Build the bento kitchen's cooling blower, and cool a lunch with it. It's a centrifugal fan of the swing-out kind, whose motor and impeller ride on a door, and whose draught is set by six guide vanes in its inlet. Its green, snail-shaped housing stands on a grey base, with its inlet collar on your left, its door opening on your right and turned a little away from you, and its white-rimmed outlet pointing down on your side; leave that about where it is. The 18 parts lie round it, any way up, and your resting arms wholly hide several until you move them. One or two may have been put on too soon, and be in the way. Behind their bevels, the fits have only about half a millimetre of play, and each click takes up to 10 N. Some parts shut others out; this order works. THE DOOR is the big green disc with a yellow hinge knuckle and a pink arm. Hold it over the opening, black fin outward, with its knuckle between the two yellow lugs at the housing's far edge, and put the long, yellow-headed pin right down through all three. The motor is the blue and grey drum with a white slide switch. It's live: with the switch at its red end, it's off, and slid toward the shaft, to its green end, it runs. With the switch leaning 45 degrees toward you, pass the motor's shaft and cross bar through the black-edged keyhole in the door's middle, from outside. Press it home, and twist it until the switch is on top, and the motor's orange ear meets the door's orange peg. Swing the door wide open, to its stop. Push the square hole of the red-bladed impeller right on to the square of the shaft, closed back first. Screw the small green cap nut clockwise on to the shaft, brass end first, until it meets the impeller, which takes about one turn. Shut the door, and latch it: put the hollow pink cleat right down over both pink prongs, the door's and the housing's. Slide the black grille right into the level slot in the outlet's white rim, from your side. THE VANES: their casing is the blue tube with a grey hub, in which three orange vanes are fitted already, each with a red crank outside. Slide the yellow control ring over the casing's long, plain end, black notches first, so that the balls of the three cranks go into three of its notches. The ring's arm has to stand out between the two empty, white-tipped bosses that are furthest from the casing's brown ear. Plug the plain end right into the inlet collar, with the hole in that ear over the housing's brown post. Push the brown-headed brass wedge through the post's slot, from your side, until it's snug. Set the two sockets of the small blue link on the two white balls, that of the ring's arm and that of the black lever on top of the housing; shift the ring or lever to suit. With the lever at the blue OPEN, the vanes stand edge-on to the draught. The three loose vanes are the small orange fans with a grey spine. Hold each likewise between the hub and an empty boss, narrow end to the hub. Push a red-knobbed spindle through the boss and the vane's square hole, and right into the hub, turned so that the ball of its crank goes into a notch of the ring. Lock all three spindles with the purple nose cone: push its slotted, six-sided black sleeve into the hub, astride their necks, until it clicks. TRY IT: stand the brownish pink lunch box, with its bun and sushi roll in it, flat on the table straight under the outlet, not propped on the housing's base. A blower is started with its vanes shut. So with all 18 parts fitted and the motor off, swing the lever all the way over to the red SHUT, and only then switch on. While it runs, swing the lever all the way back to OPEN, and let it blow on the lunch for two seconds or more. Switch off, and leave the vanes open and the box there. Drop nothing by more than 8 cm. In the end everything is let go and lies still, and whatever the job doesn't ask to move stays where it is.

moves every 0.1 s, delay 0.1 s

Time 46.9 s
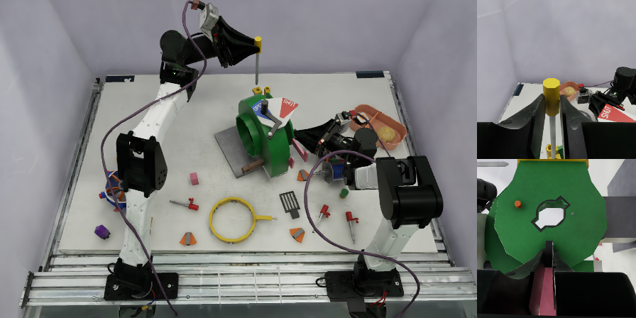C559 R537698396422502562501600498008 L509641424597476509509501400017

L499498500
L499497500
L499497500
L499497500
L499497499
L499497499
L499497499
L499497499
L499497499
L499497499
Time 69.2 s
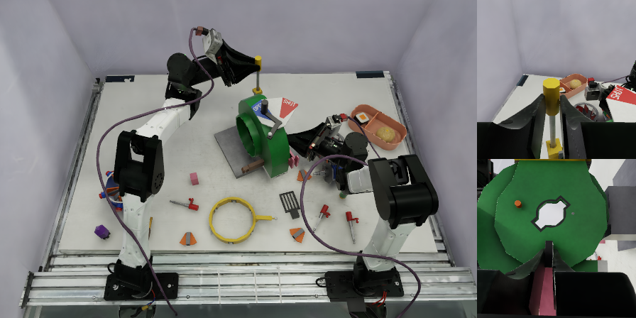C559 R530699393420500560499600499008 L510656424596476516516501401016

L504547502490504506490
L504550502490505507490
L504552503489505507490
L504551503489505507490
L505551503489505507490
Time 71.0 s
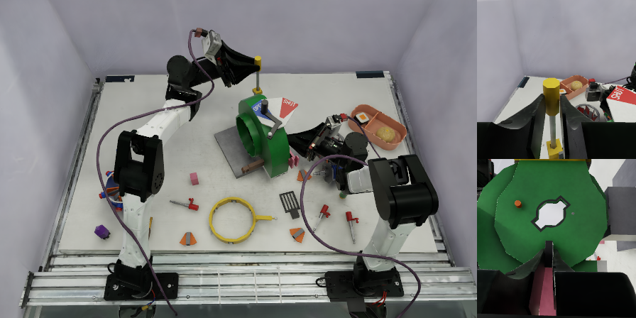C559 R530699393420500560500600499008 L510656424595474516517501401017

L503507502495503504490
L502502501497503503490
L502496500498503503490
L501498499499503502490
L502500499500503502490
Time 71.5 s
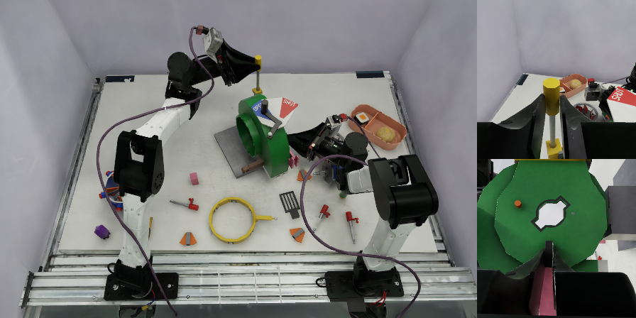C559 R530699393420500560499600499008 L510656424596476517517498401016

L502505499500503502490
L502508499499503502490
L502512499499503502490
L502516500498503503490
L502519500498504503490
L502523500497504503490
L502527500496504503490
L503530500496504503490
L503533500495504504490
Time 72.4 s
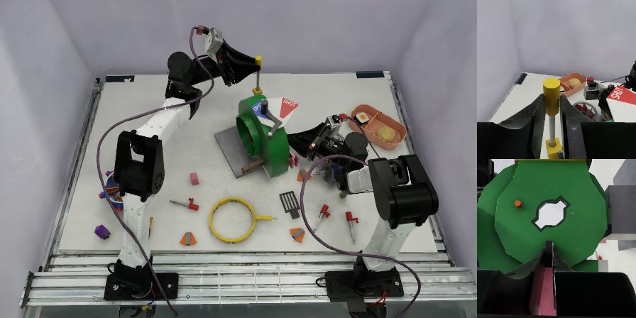C559 R530699393420500560499600498008 L510657424596477516516499401016

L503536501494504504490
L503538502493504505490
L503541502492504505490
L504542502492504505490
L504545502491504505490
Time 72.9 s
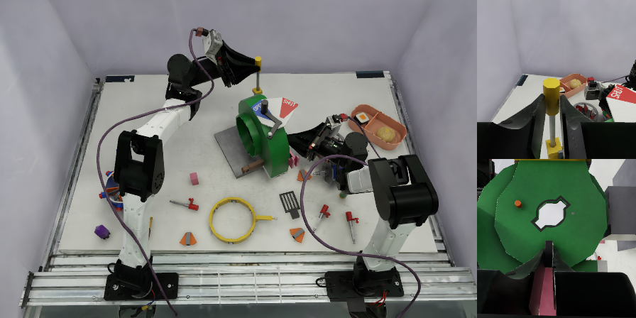C559 R530699393420500560500600499008 L510657424596475516516500401016

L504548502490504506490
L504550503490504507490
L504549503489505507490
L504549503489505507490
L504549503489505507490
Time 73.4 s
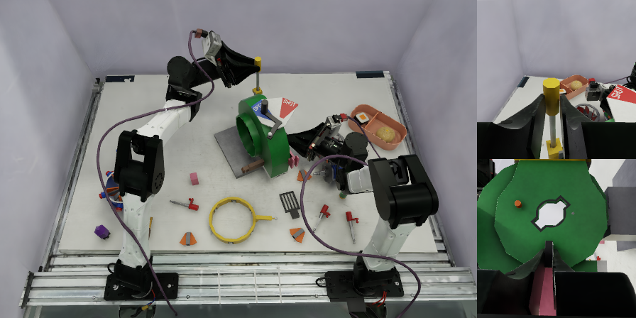C559 R530699393420500560500600500008 L510657424595474516517501401017

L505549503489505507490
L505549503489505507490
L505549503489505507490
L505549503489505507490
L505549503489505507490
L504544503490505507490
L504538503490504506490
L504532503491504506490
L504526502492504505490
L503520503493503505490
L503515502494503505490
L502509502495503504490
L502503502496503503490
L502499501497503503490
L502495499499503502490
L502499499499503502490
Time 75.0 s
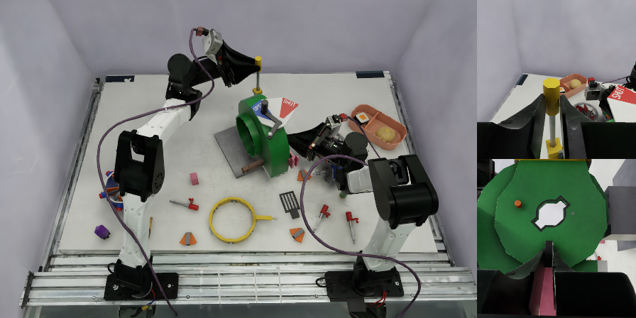C559 R530699393420500560500600499008 L510657424596476517517498401016

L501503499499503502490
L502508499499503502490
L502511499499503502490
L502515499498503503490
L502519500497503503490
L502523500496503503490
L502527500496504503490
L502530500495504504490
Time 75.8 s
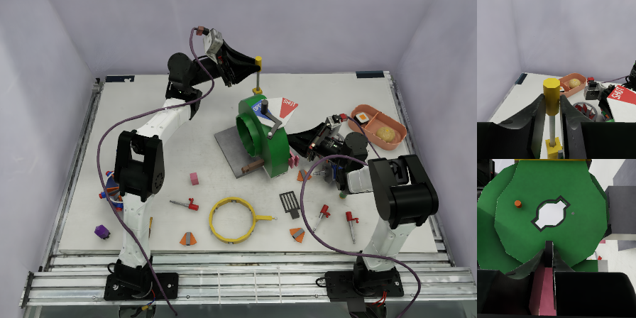C559 R530699393420500560499600499008 L510657424596476516516498401016

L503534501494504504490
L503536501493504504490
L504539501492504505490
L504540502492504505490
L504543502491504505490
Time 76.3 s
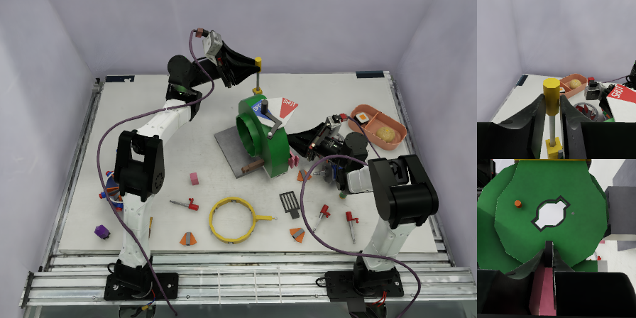C559 R530699393420500560500600499008 L510657424596475516516500401016

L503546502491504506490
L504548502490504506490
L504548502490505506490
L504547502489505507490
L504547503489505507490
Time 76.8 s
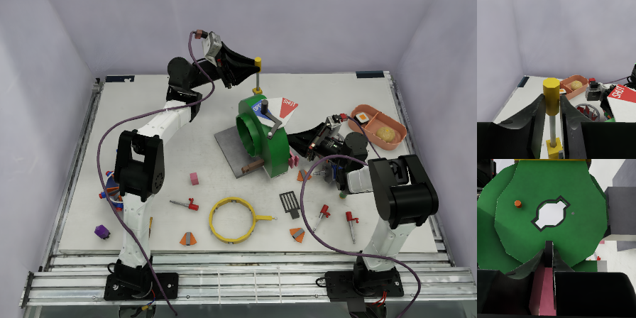C559 R530699393420500560500600499008 L510657424595474516517501401016

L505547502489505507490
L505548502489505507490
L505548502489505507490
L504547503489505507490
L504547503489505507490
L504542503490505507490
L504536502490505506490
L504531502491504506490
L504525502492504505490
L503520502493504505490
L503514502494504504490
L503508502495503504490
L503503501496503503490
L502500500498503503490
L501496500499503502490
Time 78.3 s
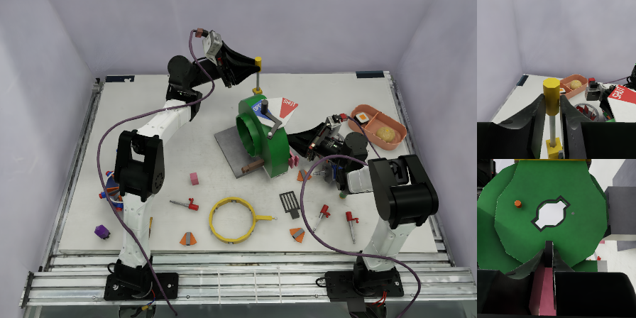C559 R530699393420500560500600499008 L510657424595475517517499401016

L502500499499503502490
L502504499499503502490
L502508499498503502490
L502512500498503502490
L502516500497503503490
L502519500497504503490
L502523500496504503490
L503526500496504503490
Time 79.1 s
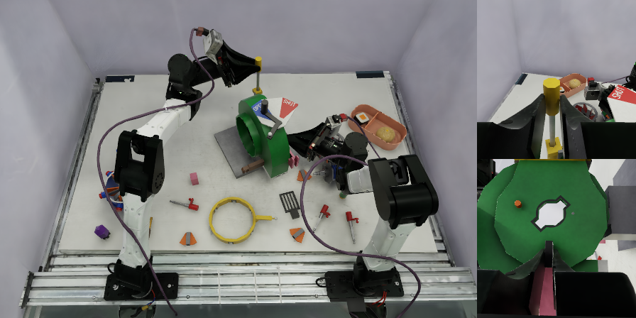C559 R530699393420500560499600499008 L510657424596476517517498401016

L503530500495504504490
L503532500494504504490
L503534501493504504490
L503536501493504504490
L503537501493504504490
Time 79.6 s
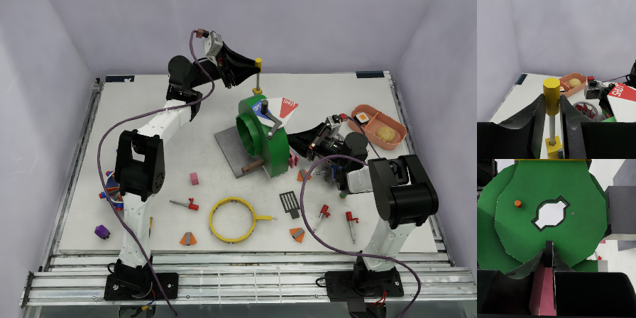C559 R530699393420500560499600499008 L510658424596476516516499401016

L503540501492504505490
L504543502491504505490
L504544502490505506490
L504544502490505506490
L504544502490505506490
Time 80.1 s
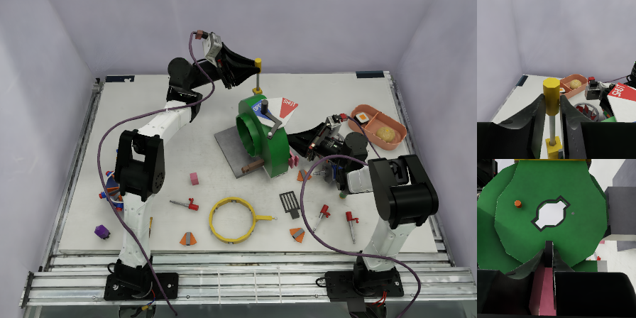C559 R530699393420500560500600499008 L510658424595474516517500401016

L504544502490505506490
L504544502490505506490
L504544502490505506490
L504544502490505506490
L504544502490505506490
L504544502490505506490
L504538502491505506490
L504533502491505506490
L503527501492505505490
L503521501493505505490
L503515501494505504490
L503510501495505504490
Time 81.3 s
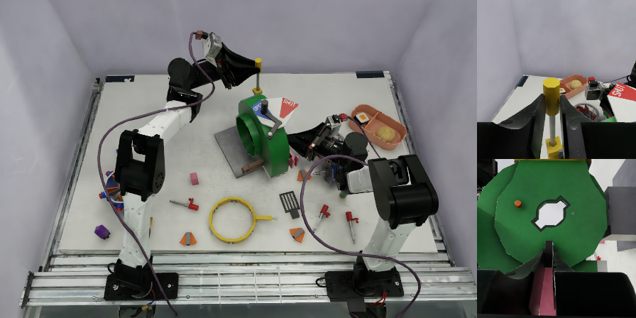C559 R530699393420500560500600499008 L510658424595474516516500401016

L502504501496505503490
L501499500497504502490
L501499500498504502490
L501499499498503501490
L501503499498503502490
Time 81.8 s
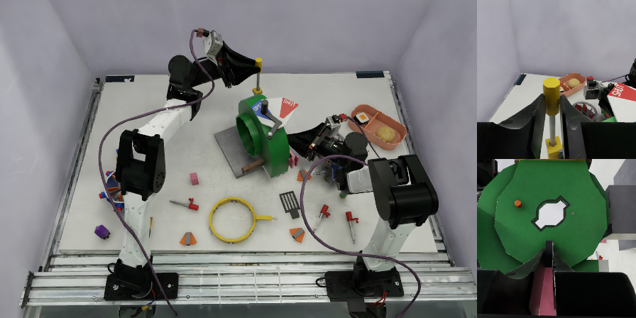C559 R530699393420500560499600498008 L510658424596476515515499401016

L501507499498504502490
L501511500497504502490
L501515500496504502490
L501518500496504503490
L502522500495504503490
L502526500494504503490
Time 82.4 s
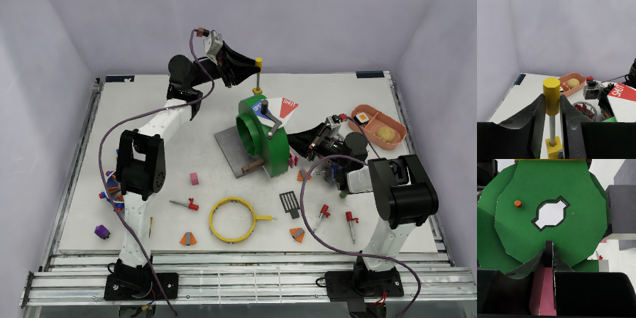C559 R530699393420500560499600498008 L510658424596476515515498401016

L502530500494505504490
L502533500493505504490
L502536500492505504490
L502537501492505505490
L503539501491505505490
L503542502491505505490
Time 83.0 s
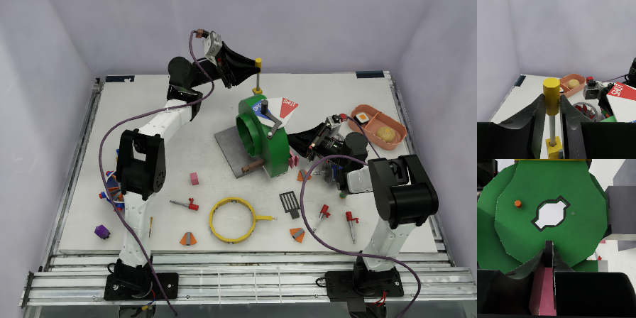C559 R530699393420500560499600499008 L510658424596475514514500401016

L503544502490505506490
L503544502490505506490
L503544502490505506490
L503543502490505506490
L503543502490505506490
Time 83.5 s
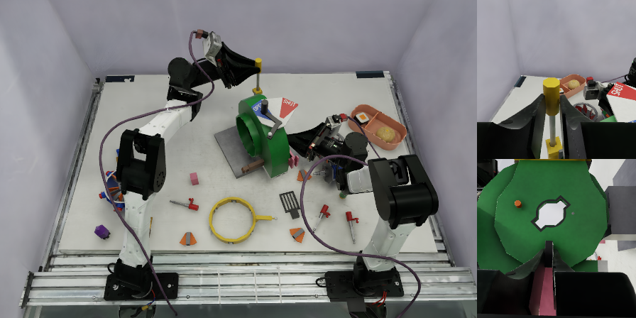C559 R530699393420500560499600499008 L510658424596474514514500401016

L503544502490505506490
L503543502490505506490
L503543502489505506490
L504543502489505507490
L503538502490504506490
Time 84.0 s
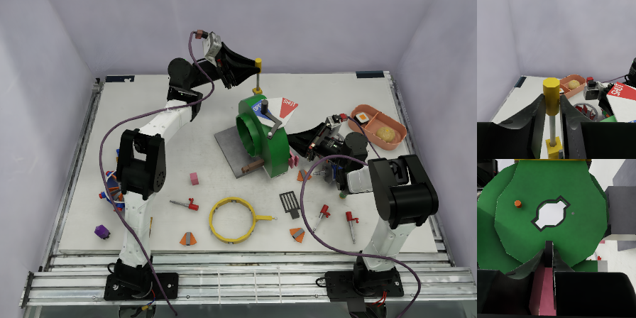C559 R530699393420500560500600499008 L510658424595474514514500401016

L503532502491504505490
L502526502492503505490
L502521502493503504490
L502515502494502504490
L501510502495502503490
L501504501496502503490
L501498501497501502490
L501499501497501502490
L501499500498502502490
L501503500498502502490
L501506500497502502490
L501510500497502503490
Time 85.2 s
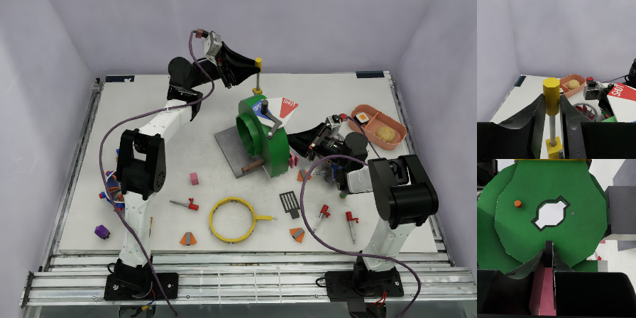C559 R530699393420500560499600499008 L510658424596474514515499401016

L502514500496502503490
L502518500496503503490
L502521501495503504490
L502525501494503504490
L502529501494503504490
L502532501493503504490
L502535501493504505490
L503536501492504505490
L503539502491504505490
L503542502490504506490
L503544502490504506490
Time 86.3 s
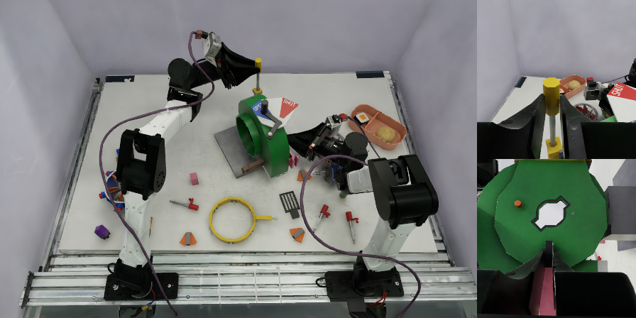C559 R530699393420500560500600499008 L510658424595473514515500401016

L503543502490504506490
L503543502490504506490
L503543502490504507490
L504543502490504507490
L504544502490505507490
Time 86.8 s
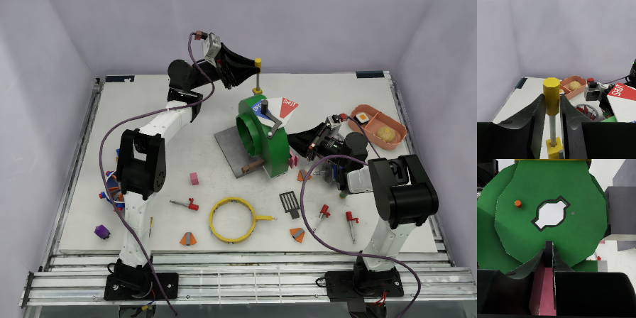C559 R530699393420500560500600499008 L510658424595472515515500401017

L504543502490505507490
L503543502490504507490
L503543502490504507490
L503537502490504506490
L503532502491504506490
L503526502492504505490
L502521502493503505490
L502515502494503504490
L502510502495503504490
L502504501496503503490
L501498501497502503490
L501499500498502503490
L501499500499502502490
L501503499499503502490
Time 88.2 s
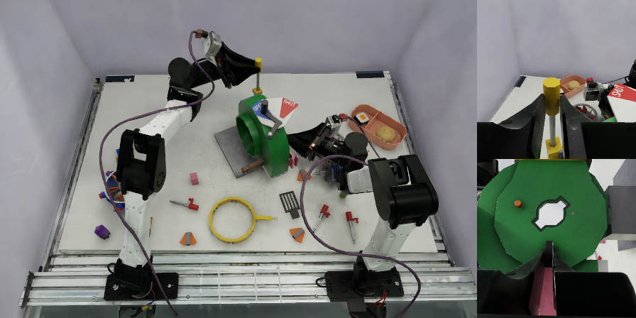C559 R530699393420500560499600499008 L510658424595474515515499401016

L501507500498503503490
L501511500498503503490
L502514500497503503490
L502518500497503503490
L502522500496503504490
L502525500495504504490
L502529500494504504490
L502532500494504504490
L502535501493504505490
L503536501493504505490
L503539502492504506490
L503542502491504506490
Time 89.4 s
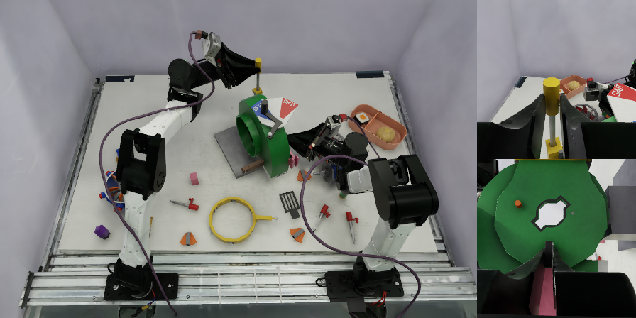C559 R530699393420500560499600499008 L510658424595473515515500401016

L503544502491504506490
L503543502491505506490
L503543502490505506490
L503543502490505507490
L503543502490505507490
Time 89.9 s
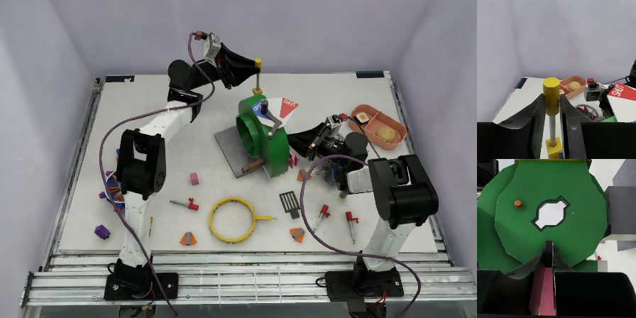C559 R530699393420500560500600499008 L510658424595472515515500401016

L503543502490505507490
L503543502490505507490
L503543502490505507490
L504543502490505507490
R501500500 L503534502491505506490
R501500499 L503526502493504505490
L503520502493504504490
L503520502493504504490
L503516502494504504490
L503512502495504504490
L503509502496504503490
L502506501497504503490
L502503501498504502490
L501499500499503502490
L501495500
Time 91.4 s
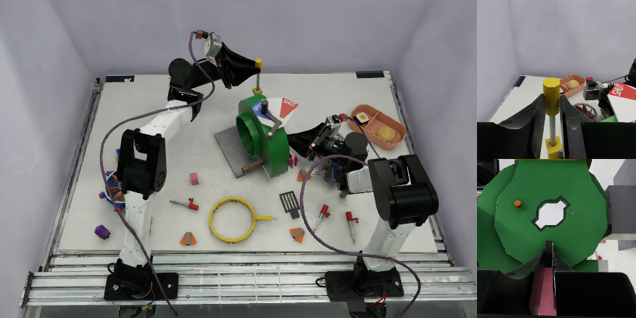C559 R530699393420500560499600498008 L510659424595474514514499401016

L501495500
L501495499
L501496499
L501496499
L501496499
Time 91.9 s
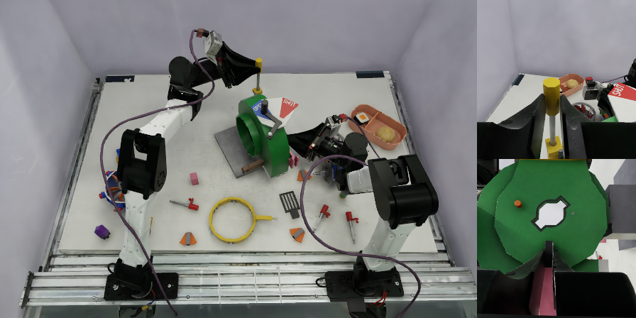C559 R530699393420500560499600498008 L510659425596475514514497401016

L500496499
L500496498
L500496499
L500496499
L499496499
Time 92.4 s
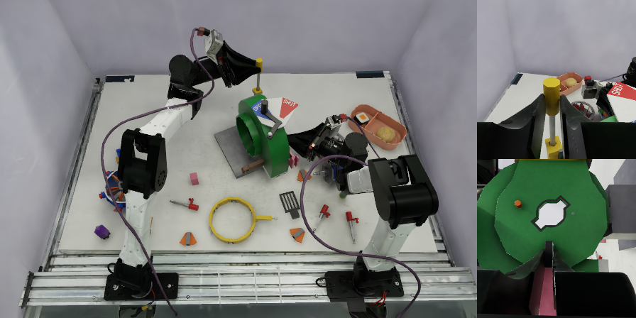C559 R530699393420500560499600498008 L511659425596476513512497401016

L499497499
L499497499
L499497499
L499497499
L500497499
L499497499
L500497499
L500497499
L500497499
L499500499502500499490
L499503499
L499506499
L500511499
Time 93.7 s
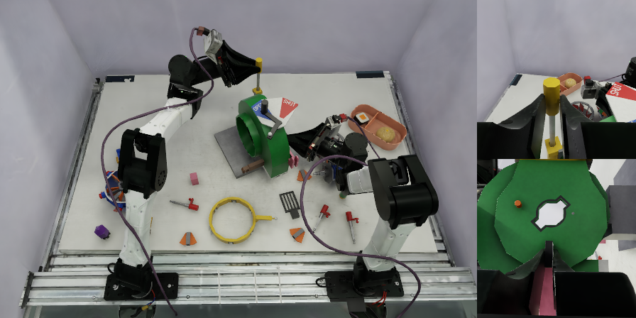C559 R530699393420500560499600499008 L510658424596475512512498401016

L500516500
L500520501
L501520501
L501523502
L501526503
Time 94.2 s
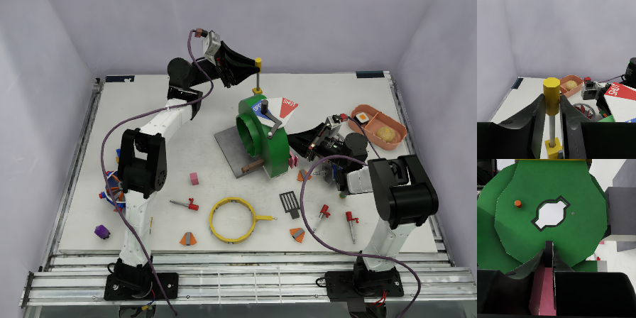C559 R530699393421500561500600500008 L510658424596473511512500401016

L502528503497500502490
L502527503497500502490
L502527503497500503490
L502527503497500503490
L503528503497500503490
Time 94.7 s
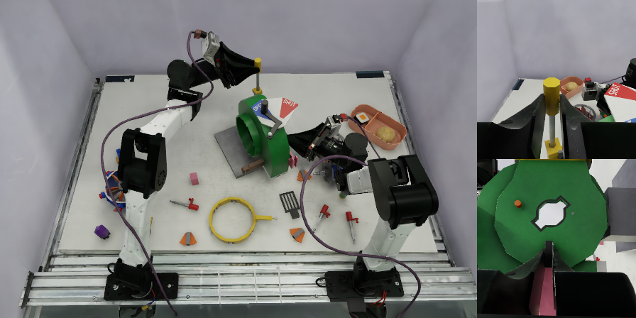C559 R530699393421500561500600501008 L510658424595472511512501401016

L503527503497500503490
L503527503497500503490
L503527503497500503490
L502527503497500503490
L503527504497500503490
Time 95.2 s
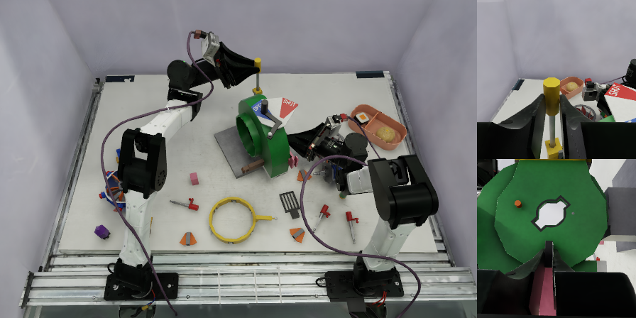C559 R530699393421500561500600500008 L510658424595472512512500401016

L504528505497500503490
L505530505497500504490
L505531506498500503490
L504535506498500503490
L503538506498500503490
L504541506498501504490
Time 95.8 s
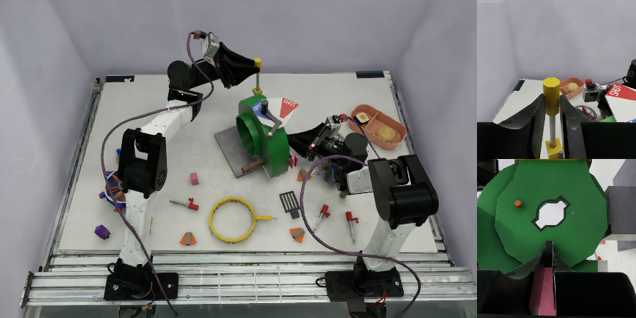C559 R530699393421500561499600499008 L510658424595471512513501401016

L504544505497501504490
L504545505497501505490
L504548505497501505490
L505551505496501506490
L505554505496501506490
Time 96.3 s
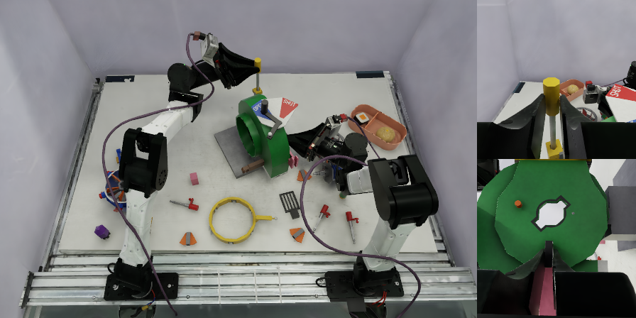C559 R530699393421500561499600499008 L509658424594469512513501401016

L505554505496501507490
L505554506496501507490
L505554506496502508490
L505554505495502508490
L505554505495502508490
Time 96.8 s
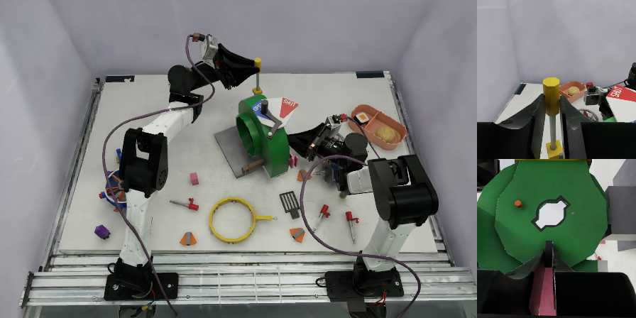C559 R530699393421500561499600499008 L509658424594468512514501401016

L505554505495502508490
L505554505495502508490
L505554506495502508490
L505554506495502508490
L506553506496502508490
L506551507496502507490
L506550507496502507490
L507549508496502506490
L507548508496502506490
L507547509496502506490
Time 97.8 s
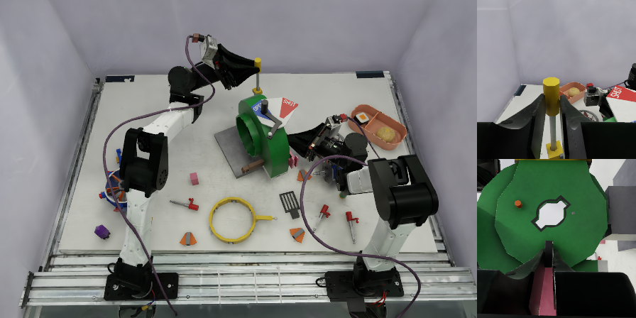C559 R530699393421500561499600499008 L509658424593466512513501401016

L507546510496501506490
L507545511497501506490
L508544511497501506490
L507543512497501506490
L507543512497500506490
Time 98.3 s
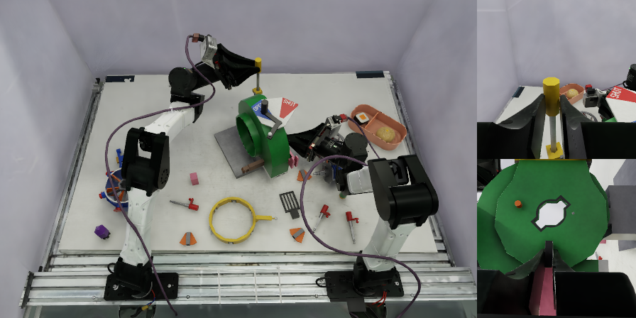C559 R530699393420500561499600498008 L510658424593465511512501401016

L506543512498499506490
L506543511498499506490
L506543512498499506490
L506543512498499506490
L506543512498499506490
L505543512498498506490
L505543512498498506490
L506545512496499507507
L507547512494500507500
L507547511494500507500
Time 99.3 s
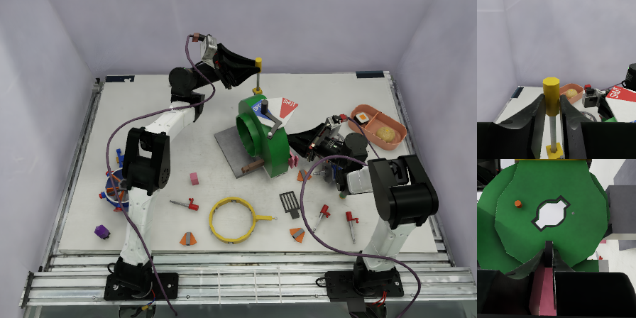C559 R530699393420500561499600498008 L510658424593466510511501401016

L506545511493500507500
L504529509496498504500
L503523509497497503500
L503522509497497503500
L503522509497497503500
L503522509497497503500
L503522509497497502500
L503522509497497502500
L503522509497497502500
L503521509497497502500
L503522509497497502500
L503522509497497502500
L503521509497497502500
L501521506499496501500
L500520504502496499500
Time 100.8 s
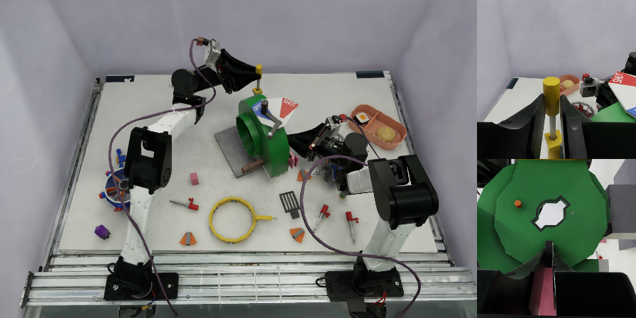C559 R530699393420500560499600498008 L511665425595470508508499400017

L500522503502496499500
L499515502504496498500
L499511503503496497500
L499509503503496497500
L499507503503497497500
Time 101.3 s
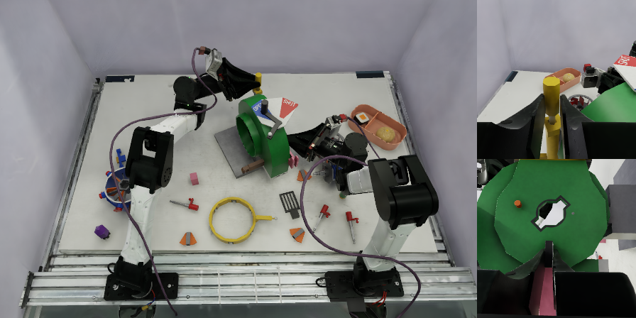C559 R530699393420500560499600498008 L511673424595471509509498400017

L499507503502497497500
L500507504502497497500
L500510504501497498500
L500513504501497498500
L500515504500497498500
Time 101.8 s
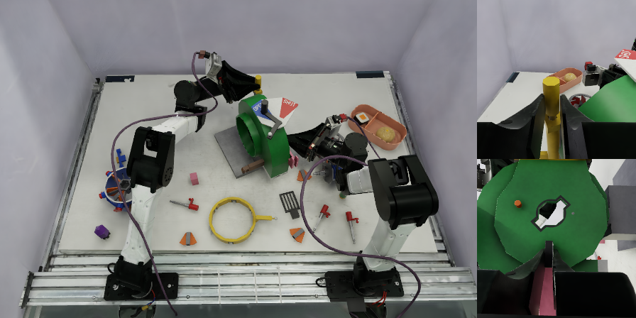C559 R530699393420500560500600499008 L511675424595470509509500400017

L500516504500497499500
L500519504
L500522504
L500523504
L500523504
